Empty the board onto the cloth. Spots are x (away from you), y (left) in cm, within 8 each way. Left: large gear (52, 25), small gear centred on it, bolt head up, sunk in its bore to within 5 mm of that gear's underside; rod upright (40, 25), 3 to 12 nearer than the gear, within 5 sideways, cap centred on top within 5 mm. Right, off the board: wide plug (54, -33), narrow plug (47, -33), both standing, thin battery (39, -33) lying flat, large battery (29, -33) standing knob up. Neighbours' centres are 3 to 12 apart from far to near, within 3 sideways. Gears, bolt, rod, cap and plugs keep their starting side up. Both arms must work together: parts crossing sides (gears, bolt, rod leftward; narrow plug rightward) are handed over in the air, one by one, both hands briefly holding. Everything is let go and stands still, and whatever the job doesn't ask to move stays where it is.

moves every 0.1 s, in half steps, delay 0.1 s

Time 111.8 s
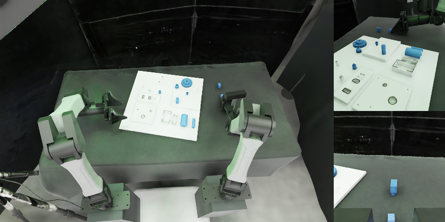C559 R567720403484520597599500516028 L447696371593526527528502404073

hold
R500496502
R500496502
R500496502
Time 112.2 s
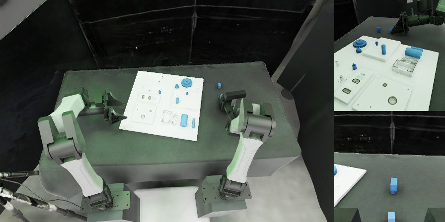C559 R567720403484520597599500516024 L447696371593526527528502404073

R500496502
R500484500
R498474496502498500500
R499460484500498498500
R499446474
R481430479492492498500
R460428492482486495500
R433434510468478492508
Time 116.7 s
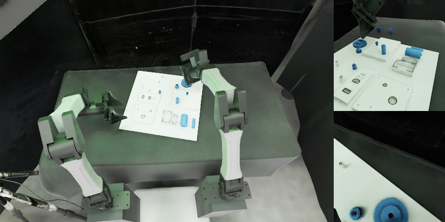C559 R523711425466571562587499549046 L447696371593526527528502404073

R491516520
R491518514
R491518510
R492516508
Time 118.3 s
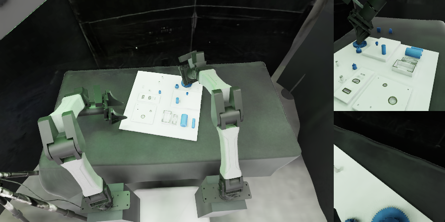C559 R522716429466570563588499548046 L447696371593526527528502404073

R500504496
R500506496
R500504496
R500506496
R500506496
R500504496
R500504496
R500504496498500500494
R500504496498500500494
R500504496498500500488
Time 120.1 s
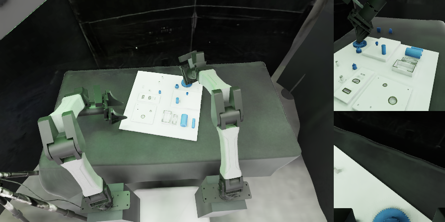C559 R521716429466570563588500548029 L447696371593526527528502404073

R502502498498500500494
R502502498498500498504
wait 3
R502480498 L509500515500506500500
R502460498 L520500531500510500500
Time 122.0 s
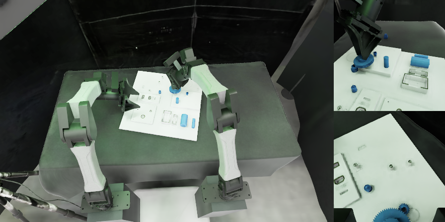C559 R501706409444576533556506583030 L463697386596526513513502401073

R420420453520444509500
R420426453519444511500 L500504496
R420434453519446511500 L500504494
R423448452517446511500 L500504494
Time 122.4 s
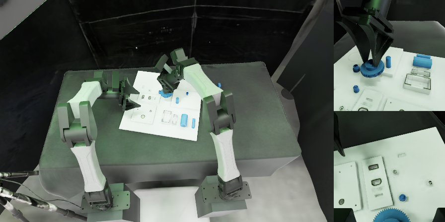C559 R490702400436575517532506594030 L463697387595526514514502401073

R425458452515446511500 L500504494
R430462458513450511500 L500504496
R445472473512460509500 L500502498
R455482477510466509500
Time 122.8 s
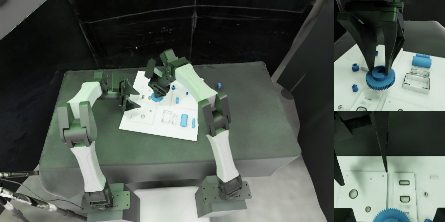C559 R479699391431573503509504600030 L463697386595527514514501401073

R463486482508472506500
R465484484510474509500
R466478490510478509500
R468476492512480509500
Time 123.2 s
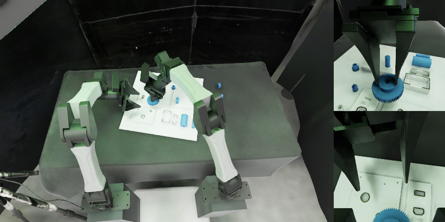C559 R476701387432573493497506600030 L463697386595527514514501401073

R474476501512484509500
R476478501512486509500
R476478503510488509500
R474478503509488511500
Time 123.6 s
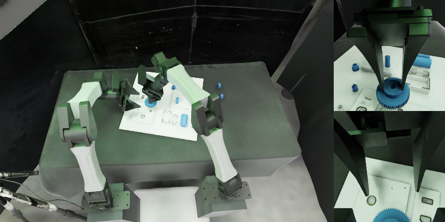C559 R474700385433573489491506599030 L463697386595527514514501401073

R472478502509488511500
R476478503509490511500
R481478509511492511500
R483478511511494511500
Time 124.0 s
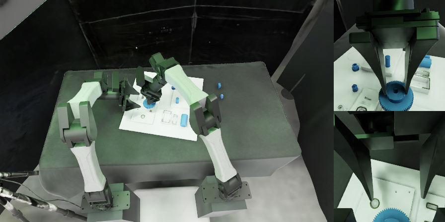C559 R472700383433573486487506599030 L463697386595527514514501401073

R485476515511496511500
R485478513512496509500
R487478513510496509500
R487478515510498509500
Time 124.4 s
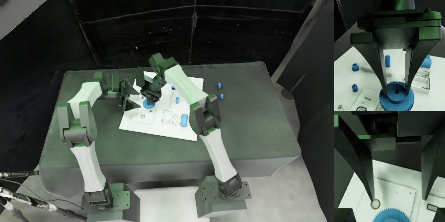C559 R472700383432572486486505599030 L463697386595527514514501401073

R487480513510498509500
R491490510506500504500
R496494506
R500494502
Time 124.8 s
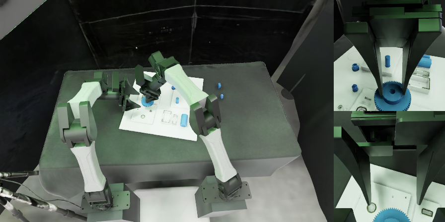C559 R470698385430571488485502599030 L463697386595527514514501401073

R500496500
R500496500
hold
hold
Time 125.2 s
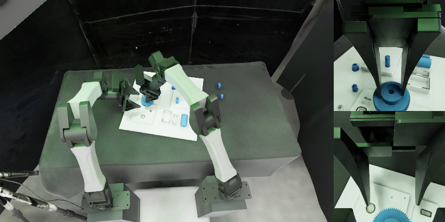C559 R470698385430570488485501599030 L463697386595527514514501401073

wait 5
L516504501
L530506502502500498500
L538508502
L530502508
L521494517506498500500
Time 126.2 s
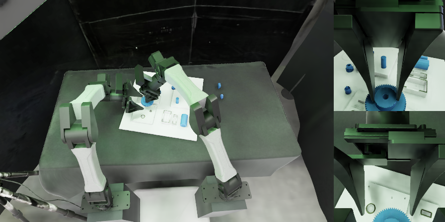C559 R470698385430570488485501599030 L468700384596526512513499401073

L515492519506496500500
L517494515506498500500
L519496511
L518498509
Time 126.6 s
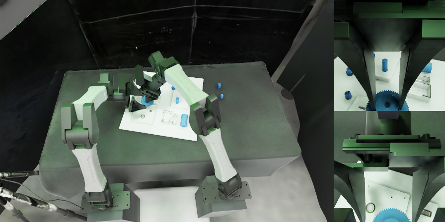C559 R470698385430571489485501599030 L470699386596526513514500401073

L514498509
L512498509
L510496509
L506496506
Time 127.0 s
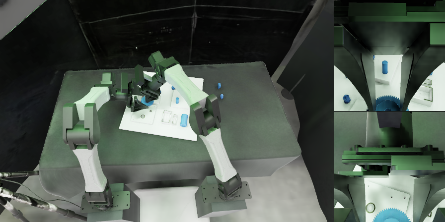C559 R470698385430571489485501599030 L472700386596526513514500401073

L502496504
L500496504
L500496504
L500496504
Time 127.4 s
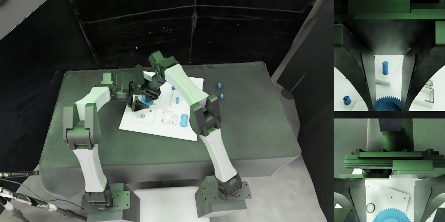C559 R470698385430571489485501599030 L473699387596526514514500401073

L500496502
hold
hold
hold
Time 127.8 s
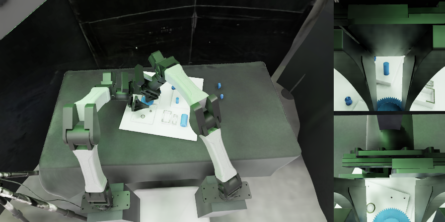C559 R470698385430571489485501599030 L472699387595526514514502401073

L502502500500500500494
L502502500500500500494
L502502500500500500488
L500500500500500500488
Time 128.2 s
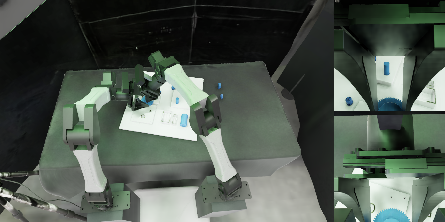C559 R470698385430571489485501599030 L473699387595526515515502401065

L500500500500500500488
L500500500500500498488
L500500500500500498494
L500500500500500500494
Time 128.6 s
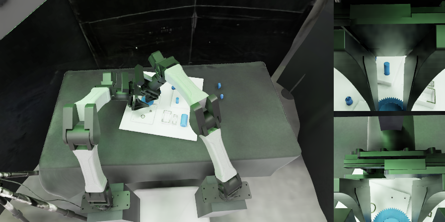C559 R470698385430571488485501599030 L473699387595526515515502401059

L500498500500500500494
L500498500500500500504
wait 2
R500500502500500502516
R500500502500500500516
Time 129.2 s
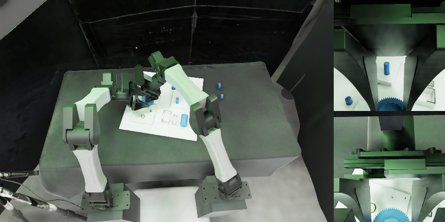C559 R470698385430571489485501599033 L473699387595526515515502401059

R500500500500500500512
hold
hold
hold
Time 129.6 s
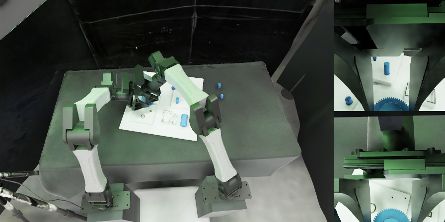C559 R470698385430571488485501599046 L473699387595526515515502401059

hold
R518490505 L476498501500496498500
R534478510 L454498501500492498500
R547478515500510500500 L433498510500478498500
R557478525502518500500 L415500521500466498500
R562492534502530500500 L408500533502456498500
R558502543504538500500 L411496549504450500500
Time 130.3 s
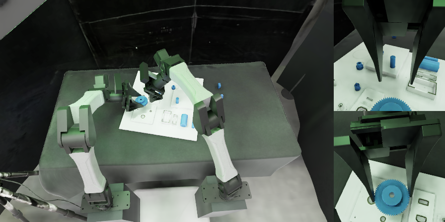C559 R478695386429570492492503600046 L461700387593526527528499404059

R553514551506544500494 L413494557506448500500
R551516559506548500494 L410490561506446500500
R550516565508550500500 L406490563506444500500
R552512569510552501500 L404490561506442500500
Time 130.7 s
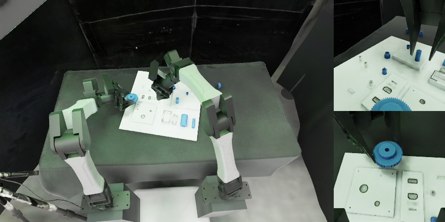C559 R486698390430571506513505599039 L448700394583526550552500414059

R554510567510552499500 L407496557506440500500
R554508567508552498500 L409502553504440498500
R556508565508552498495 L413522549504440498500
R559512563508554498495 L417538545504440498500
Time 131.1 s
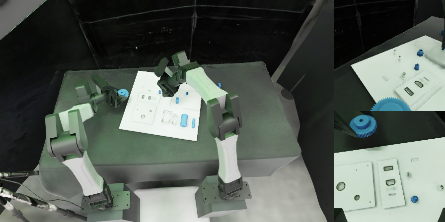C559 R493701398433571523536503593038 L436701400566526571573501432059

R561514559506554498495 L422556542504440498500
R561512559506552498500 L426572540502442498500
R543506548506540500500 L440566529500456498500
R546506545506540500500 L453564521500466498500
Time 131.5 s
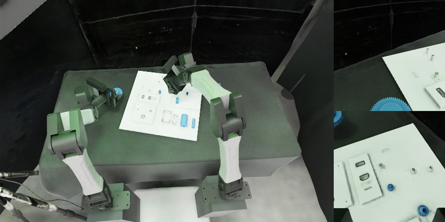C559 R501704404441571538556503583033 L427708404545526586588502453059

R546508543506538498500 L461554518502474498500
R542508536506534498500 L469548516502478498500
R542508536506532498500 L478550507498486498500
R538508532504530498500 L486546501496492498500
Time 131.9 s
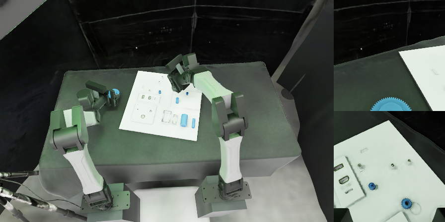C559 R506705408447571547568502573033 L423712407536524590593503462059

R534506530504528498500 L490542499498494498500
R530504528504524498500 L492542498
R529508524502522498500 L494544496
R525510517502516498500 L494542496494498498500
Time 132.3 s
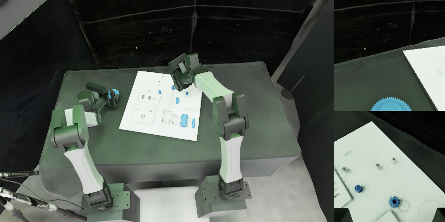C559 R509705411452570553575501566033 L422713407534523591593503464059

R525512515502516498500 L496540496494498498500
R527514516500516496500 L496540496494498498500
R527514516500516496500 L496542496
R523510515502514496500 L496540496494500498500
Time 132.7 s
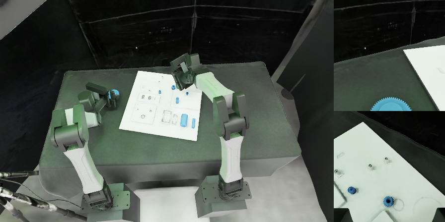C559 R511706412455570555579501562033 L422713407534523591593503464059

R519510513502510498500 L496540496494500498500
R515510511500508498500 L496536496
R514510509500506498500 L496534496
R514510507500506496500 L496534496
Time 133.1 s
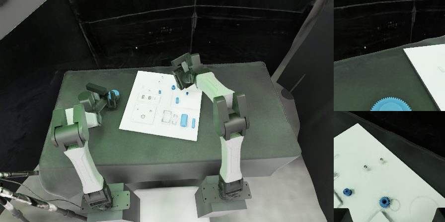C559 R512706413456570557580501560033 L422715407534523591593503464059

R514510507500504496500 L496530496
R512510507 L496518496
R508510504
R504510502
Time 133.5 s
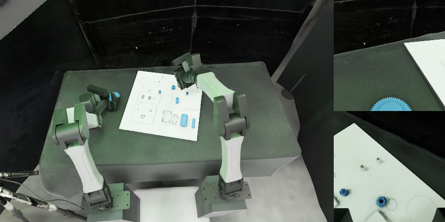C559 R513706414458570558581500558033 L421718407534525591593502465059

R500510500
R498510500 L504502498
R498510500 L504502498
R498510498 L504502498
R498510498
R498510498
R498508498
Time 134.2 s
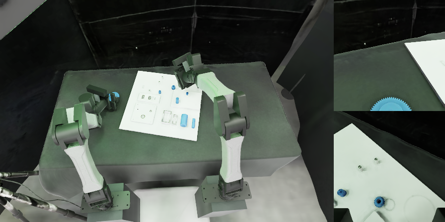C559 R513706414459570558581500558033 L421718407534525591593502464059

R498506500
hold
hold
hold
